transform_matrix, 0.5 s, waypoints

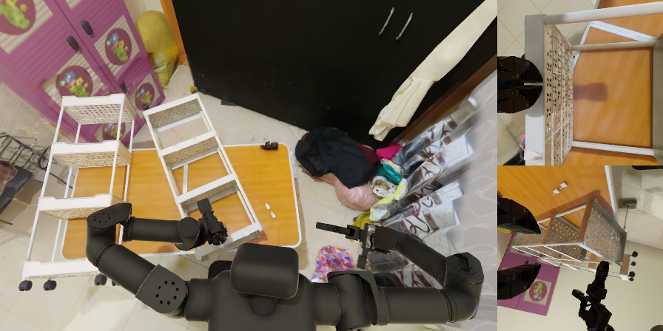R 270 -255 291, 24 94 -26, -16 30 94, 46. L 204 159 217, -10 -5 -99, 45 -89 0, 4. Camera 46 45 1427, 39 0 -92, 3 -100 1
right matrix: -0.959 -0.155 0.235 0.270 0.180 0.304 0.935 -0.255 -0.217 0.940 -0.264 0.291; gripper: 0.046
left matrix: 0.888 0.450 -0.098 0.204 0.447 -0.893 -0.049 0.159 -0.110 0.000 -0.994 0.217; gripper: 0.004

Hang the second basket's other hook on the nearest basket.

right matrix: -0.960 -0.143 0.242 0.270 0.191 0.301 0.934 -0.254 -0.206 0.943 -0.262 0.291
left matrix: 0.888 0.451 -0.093 0.206 0.449 -0.892 -0.047 0.160 -0.105 0.000 -0.995 0.217; gripper: 0.016
